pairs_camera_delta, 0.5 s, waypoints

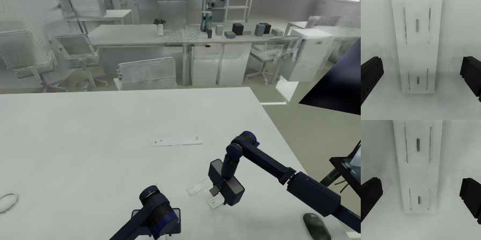R 167 314 720, -1 76 65, -46 -58 68, 65. L -71 405 614, 2 76 65, 100 -3 1, 64. Base. Camera 742, -1 -76 -64

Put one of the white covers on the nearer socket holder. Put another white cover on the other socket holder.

R: position x=-1 y=+17 z=+14 grip=-1 | L: position x=+0 y=+17 z=+15 rotation rx=+0.0 ry=+0.0 rz=+0.1 grip=-1
